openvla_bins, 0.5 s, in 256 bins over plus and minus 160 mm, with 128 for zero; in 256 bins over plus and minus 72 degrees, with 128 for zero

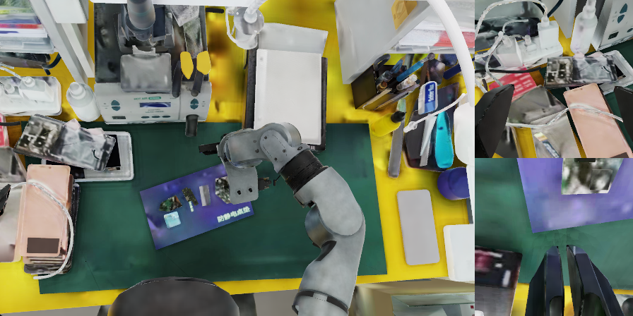R -20 -7 844, -20 6 98, -97 15 -21, 5. L -366 31 619, 19 -66 73, 93 36 9, 82. Camera 846, 15 -18 -97

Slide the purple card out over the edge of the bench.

125 130 135 129 128 123 15 128 128 128 128 128 128 255
